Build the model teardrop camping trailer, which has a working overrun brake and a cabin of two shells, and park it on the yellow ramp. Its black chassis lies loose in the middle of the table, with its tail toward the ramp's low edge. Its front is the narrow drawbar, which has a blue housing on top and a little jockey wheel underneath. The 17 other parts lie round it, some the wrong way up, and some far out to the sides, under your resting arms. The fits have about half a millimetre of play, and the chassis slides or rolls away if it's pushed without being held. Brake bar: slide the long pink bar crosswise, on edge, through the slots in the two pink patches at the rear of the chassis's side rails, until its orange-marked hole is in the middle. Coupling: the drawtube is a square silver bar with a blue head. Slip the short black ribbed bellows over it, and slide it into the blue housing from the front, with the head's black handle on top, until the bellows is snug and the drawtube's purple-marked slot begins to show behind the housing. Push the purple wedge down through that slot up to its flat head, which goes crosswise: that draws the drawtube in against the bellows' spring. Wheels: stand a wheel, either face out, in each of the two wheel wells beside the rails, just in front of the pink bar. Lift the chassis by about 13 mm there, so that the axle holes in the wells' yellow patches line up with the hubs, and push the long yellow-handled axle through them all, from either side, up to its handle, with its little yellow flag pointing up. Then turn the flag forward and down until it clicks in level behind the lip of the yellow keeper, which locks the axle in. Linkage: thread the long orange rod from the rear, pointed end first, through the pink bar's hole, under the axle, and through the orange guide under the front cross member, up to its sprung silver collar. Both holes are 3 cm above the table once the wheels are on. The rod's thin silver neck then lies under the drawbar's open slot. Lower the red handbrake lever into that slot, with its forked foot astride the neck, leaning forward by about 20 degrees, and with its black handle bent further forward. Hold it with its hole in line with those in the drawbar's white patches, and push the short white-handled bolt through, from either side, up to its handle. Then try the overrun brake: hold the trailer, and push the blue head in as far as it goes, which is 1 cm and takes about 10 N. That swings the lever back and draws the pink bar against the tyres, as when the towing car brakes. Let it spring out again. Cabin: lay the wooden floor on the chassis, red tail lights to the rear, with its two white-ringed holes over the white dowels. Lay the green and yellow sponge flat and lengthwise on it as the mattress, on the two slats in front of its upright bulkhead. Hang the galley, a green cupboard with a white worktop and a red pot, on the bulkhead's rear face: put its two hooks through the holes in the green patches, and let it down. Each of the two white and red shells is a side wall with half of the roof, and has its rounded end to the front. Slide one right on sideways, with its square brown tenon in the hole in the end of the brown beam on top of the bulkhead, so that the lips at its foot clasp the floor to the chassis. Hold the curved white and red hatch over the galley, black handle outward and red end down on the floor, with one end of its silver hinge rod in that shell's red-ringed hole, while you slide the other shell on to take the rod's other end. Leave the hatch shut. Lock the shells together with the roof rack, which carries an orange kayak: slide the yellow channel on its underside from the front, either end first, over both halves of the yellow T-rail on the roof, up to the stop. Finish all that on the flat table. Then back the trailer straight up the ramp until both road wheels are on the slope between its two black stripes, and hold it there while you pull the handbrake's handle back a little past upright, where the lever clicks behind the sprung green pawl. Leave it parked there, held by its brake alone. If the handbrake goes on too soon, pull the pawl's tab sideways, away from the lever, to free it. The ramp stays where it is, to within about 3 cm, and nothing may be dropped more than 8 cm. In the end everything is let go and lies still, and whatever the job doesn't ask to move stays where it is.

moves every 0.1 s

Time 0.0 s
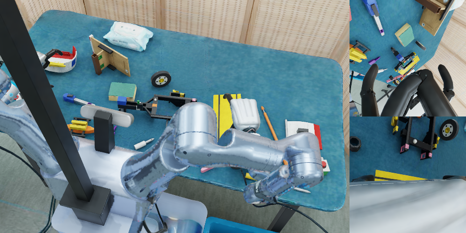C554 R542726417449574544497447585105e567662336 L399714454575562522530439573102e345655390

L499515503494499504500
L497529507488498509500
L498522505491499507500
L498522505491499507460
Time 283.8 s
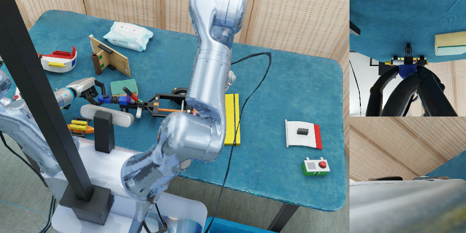C554 R532707457474494596554582520014e523605390 L435747449586550491511500599027e355672392

R520491506509527520500e510502498
R523491503509528520500e510502498
R524493500509528520500e510502498
R524496497509529521500e510502498
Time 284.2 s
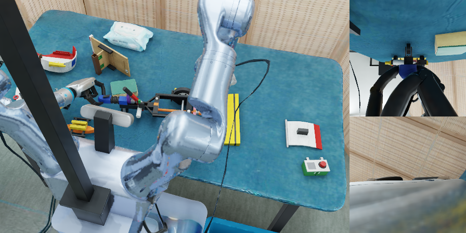C554 R541703458519480596533593513014e527606389 L435747449586550491511500599027e355672392

R524498494508529521500e510502498
R524499491508529521500e510501497
R524501489509529521500e510502497
R523503487509529521500e510502497
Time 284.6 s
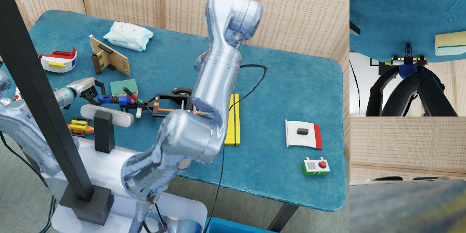C554 R551703454563482575509598516014e531607388 L435747449586550491511500599027e355672392

R521505484508529521500e510502497
R519506483508529521500e510502496
R517508481509529520500e510502497
R514509480509529520500e509503497
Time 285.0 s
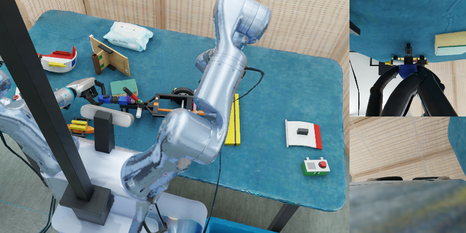C554 R558706447592499540488595530014e535607387 L435747449586550491511500599027e355672392

R511511479508528520500e509502496
R508512478508528520500e509502496
R505512478508528520500e509502496
R502512479508528519500e509502496
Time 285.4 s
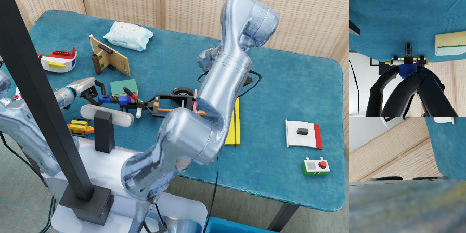C554 R561710439597526501477584548014e538608385 L435747449586550491511500599027e355672392

R499512480508528519500e509502496
R497513481508528519500e509502496
R496511483508527518500e508502495
R493511484508526517500e508501495
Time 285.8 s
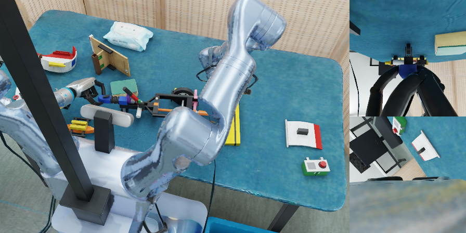C554 R559715431580553470479571567014e541609384 L435747449586550491511500599027e355672392

R491510485508525517500e508501495
R489510486507525517500e507501495
R489508488507524516500e507501495
R488507491507524516500e507502496
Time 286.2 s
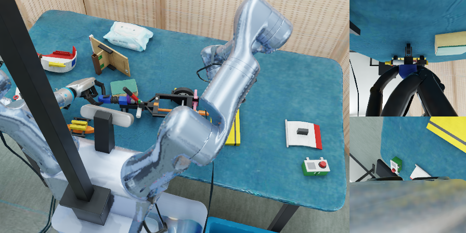C554 R554719426549573453490559580014e544609382 L435747449586550491511500599027e355672392

R488506492506523515500e507502496
R487506494506522514500e506502496
R487504496507521513500e505502497
R488503497506521513500e505501496
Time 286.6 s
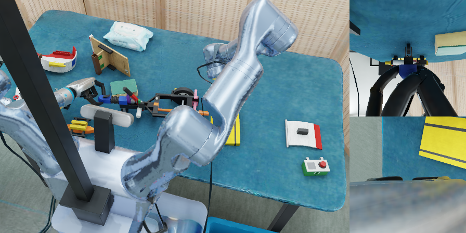C554 R549721424517585450505550587014e547610380 L435747449586550491511500599027e355672392

R488503498505519512500e505501496
R489502500505519512500e505502496
R489501500505518511500e505501496
R491500501505517510500e504501496
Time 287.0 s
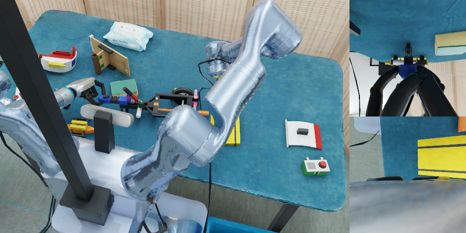C554 R544722425489589456521545587014e548610379 L435747449586550491511500599027e355672392

R491500501504515509500e504501497
R492499501504513508500e504501497
R493499502504512507500e503500497
R494499501503511507500e503500497
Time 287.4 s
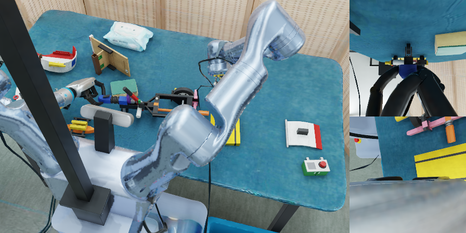C554 R541721426471589466532543585014e550610378 L435747449586550491511500599027e355672392

R495499501502510506500e503501497
R496499501502509505500e502501498
R497499502502508504500e502500499
R498500501501506503500e501500499
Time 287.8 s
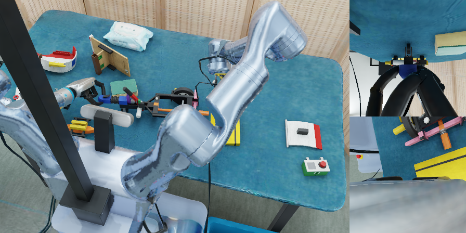C554 R539721426462588472539543582014e550610377 L435747449586550491511500599027e355672392

R498500500501504503500e501500499
Re501500499
Re501500499
hold
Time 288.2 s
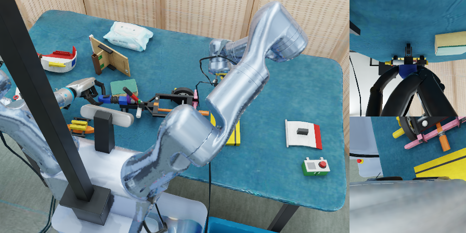C554 R539721426459587474540543581014e551610377 L435747449586550491511500599027e355672392

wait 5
L500500500500500500518
L500500501500500500518
L500499501500500500516
L500500500500500500505
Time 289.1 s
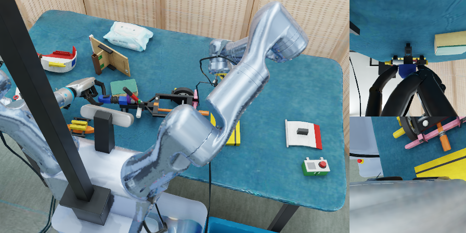C554 R539721426459587474540543581014e551610377 L435747450586550491510500599033e355672392

L495497500
L491493501
L484487502
L481482502
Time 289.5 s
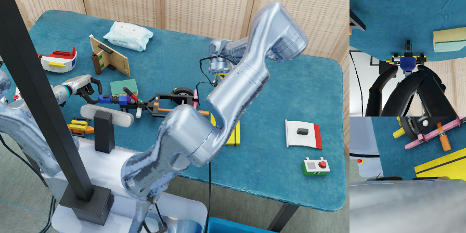C554 R539721426459587474540543581014e551610377 L432744450586550491511500599033e352669392

L483479512501492498500
L489476520502486496500
L493480524502483495500
L494485524502482495500
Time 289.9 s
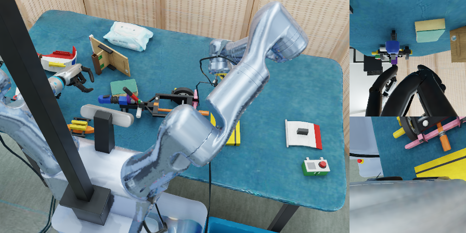C554 R539721426459587474540543581014e551610377 L426735458588546509492497600033e352668391

L495489524501482495500
L495491524501482495500
L494494525502482495500e520525498
L494497525502482495500e522526497
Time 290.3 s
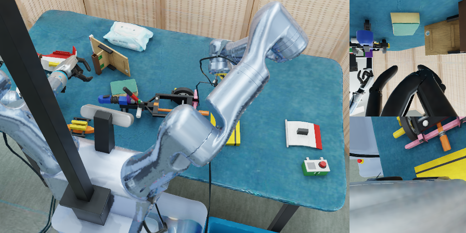C554 R539721426459587474540543581014e551610377 L423732468586539532467496594033e359677392

L493499525502482495500
L494500524502483495500
L494502524502483495500
L494504524502482495500
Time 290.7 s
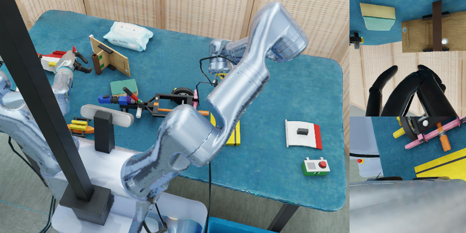C554 R539721426459587474540543581014e551610377 L420732478578532554444497583033e370685393

L494507523501483496500
L496508520501485496500
L497506515501489497500
L498507511501492498500e515497516
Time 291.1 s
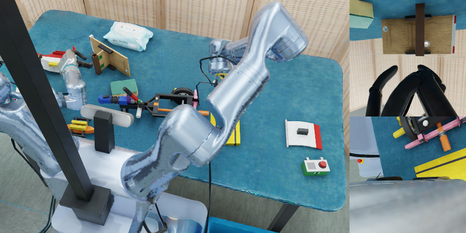C554 R539721426459587474540543581014e551610377 L418735485568527569429499571033e381689396

L497507509501494498500e512494518
L498507508500496500500
L498506506500496500500
L499506505500496499500
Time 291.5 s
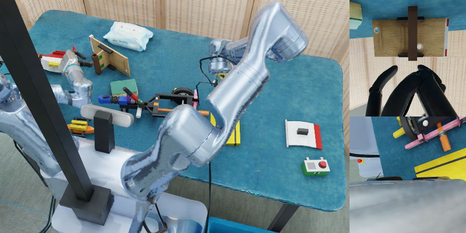C554 R539721426459587474540543581014e551610377 L417737489563525573425499566034e385687401

L499506505500496499500e510495511
L499505505500496499500e510493513
L499504505500497501500
L499503503
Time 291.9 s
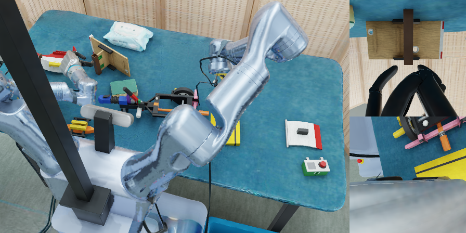C554 R539721426459587474540543581014e551610377 L417739491560524576421500562034e388686404

hold
hold
hold
L505503506
L511505513500500499500
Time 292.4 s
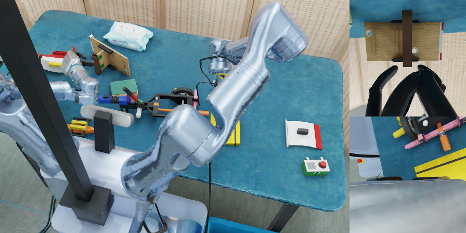C554 R539721426459587474540543581014e551610377 L418740492559524577421500561034e390686405

L512505512
L509504508
L506503507e509492511
L506502507e508491512
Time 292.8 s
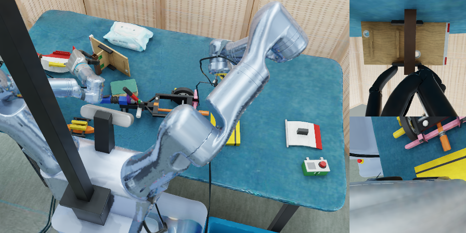C554 R539721426459587474540543581014e551610377 L421741496560524577421501561034e395685408

L503500506500501501487
L502500503501500500487
L501500503501500500494
L503501502e504494507
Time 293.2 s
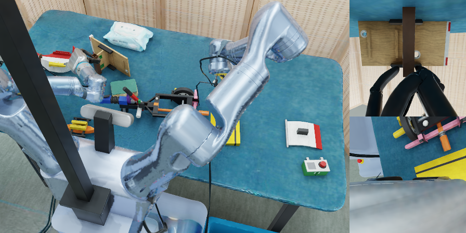C554 R539721426459587474540543581014e551610377 L422741497560523577421500561027e396683409

L502501502500500500475e503494507
L499499502500500501475
L499499501500500501487
L499499500500500501487
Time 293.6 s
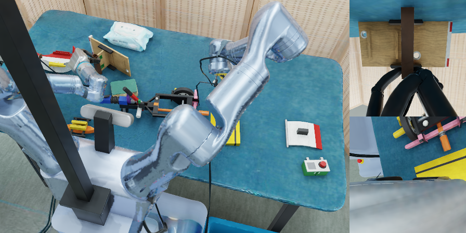C554 R539721426459587474540543581014e551610377 L423742497560523577421500561017e397682411

L499500500500500500487
L499494500
L500488500
L499476501
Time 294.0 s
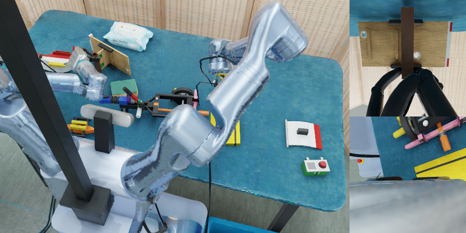C554 R539721426459587474540543581014e551610377 L423738497560524576421501562017e396681412

L498468501
L498477502
L498492501
hold
